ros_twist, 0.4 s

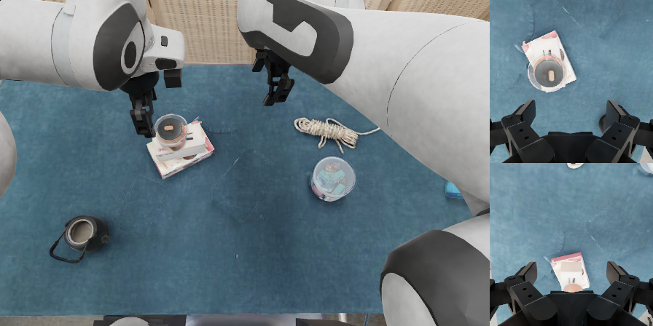R 566 -18 232, -10 29 -95, -95 -30 0, 85. L 461 205 262, -12 3 -99, -98 -15 11, 85. Camera 138 1 850, 36 1 -93, 5 -100 1

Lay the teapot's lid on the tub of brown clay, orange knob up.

finished: true
